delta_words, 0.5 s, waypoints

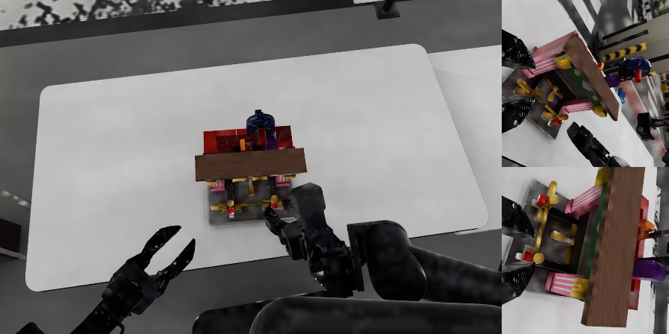R 65 787 198, -31 74 59, 92 8 38, 29. L -138 716 121, 52 43 74, 74 20 -64, 32. Camera 925, 0 93 36, 100 0 0

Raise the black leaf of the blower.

R left 46 down 26 away 18 tipaway 1 cw 11 tipright 2 close 1 L left 19 up 1 near 14 tipnear 8 ccw 1 tipright 8 open 1
